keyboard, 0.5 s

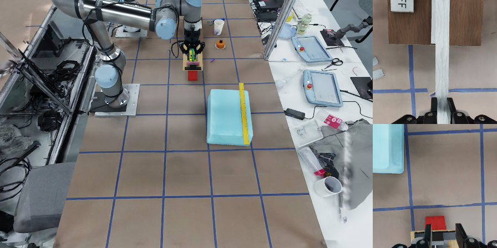R 21 739 840, 0 100 -4, -100 0 1, 33. L 33 845 1566, 0 100 0, -100 0 -1, 15. Camera 997, -1 87 49, 100 1 0

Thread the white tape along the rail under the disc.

R> x1 L> f4 w1 x15
